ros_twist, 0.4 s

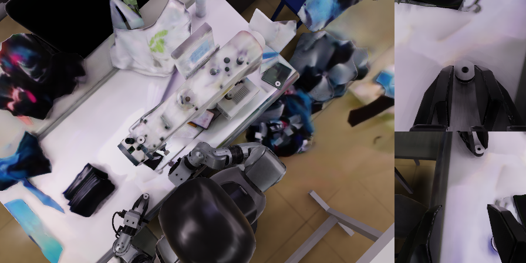R 107 84 67, -7 80 -60, 100 8 -1, 41. L 123 232 13, 40 -77 -50, -89 -46 0, 19. Camera 147 -59 792, 5 -4 -100, -66 -75 0

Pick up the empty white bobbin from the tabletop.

right_twist: {linear: {x: 0.000, y: 0.000, z: 0.000}, angular: {x: 0.00, y: 0.00, z: 0.00}}
right_gripper: {position: 0.042}
left_twist: {linear: {x: 0.001, y: 0.000, z: 0.006}, angular: {x: 0.00, y: 0.00, z: 0.00}}
left_gripper: {position: 0.012}
